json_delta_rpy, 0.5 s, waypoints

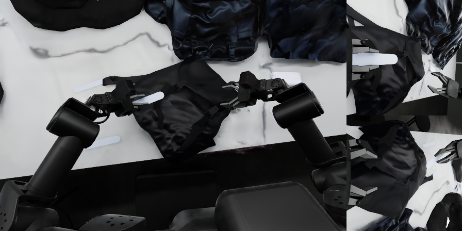R 422 -134 181, 16 62 -77, 97 -23 2, 67. L 419 192 170, 27 -71 -65, -93 -37 1, 29. Camera 168 166 955, 23 -11 -97, -7 -99 10

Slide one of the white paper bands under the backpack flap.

{"right": {"position": {"x": 12.8, "y": 59.6, "z": -7.2}, "rotation": {"roll": -1.4, "pitch": 1.3, "yaw": 7.2}, "grip": 0.51}, "left": {"position": {"x": 25.6, "y": -121.7, "z": 6.6}, "rotation": {"roll": -0.3, "pitch": -1.0, "yaw": -24.1}, "grip": 0.24}}
